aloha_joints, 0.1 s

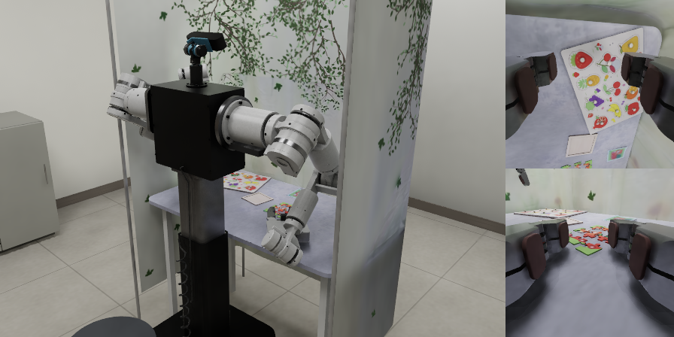R joints -48 95 85 100 132 130 141, 369 -95 27, 75 66 -9, 66 -75 -4, 68. L joints 31 108 66 107 -136 135 -49, 442 434 117, 26 0 -97, 96 -3 26, 102. Camera -1083 -1141 869, 72 60 -34, 64 -77 0
[0.544, 1.892, 1.148, 1.868, -2.373, 2.365, -0.861, 1.00, -0.838, 1.652, 1.479, 1.742, 2.301, 2.271, 2.462, 0.68]

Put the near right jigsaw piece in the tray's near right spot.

[0.544, 1.892, 1.148, 1.868, -2.373, 2.365, -0.861, 1.00, -0.842, 1.650, 1.481, 1.735, 2.302, 2.267, 2.466, 0.67]
